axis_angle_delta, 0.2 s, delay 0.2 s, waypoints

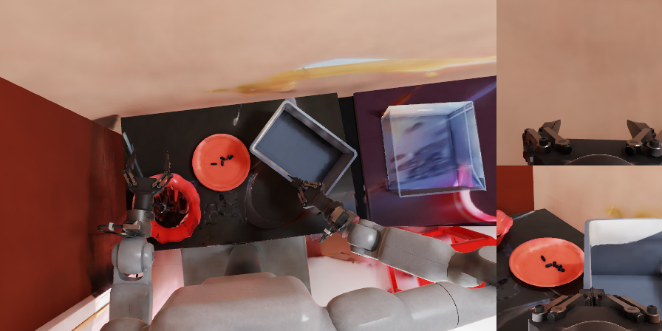R 314 -183 156, 63 58 -51, 73 -67 14, 3. L 418 210 319, 96 -15 -26, -16 -99 -1, 89. Camera 273 -44 1408, 7 -1 -100, -10 -99 0

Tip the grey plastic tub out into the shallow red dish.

right position: -0.6 -1.3 0.1; rotation: 0.44 0.56 -0.71 6.5; gripper: 0.0
